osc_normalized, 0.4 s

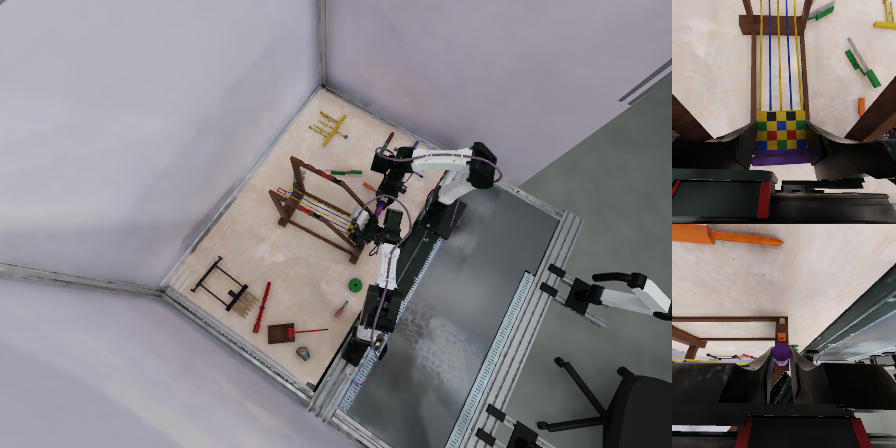R 202 -162 108, -4 31 -95, -100 -8 1, 24. L 240 -18 114, 85 2 -52, 4 -100 4, 72. Camera 128 300 1298, 15 -24 -96, -84 -54 1

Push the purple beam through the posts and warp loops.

[-0.004, 0.028, -0.001, 0.000, 0.000, 0.000, 1.00, 0.000, 0.000, 0.000, 0.000, 0.000, 0.000, 0.30]
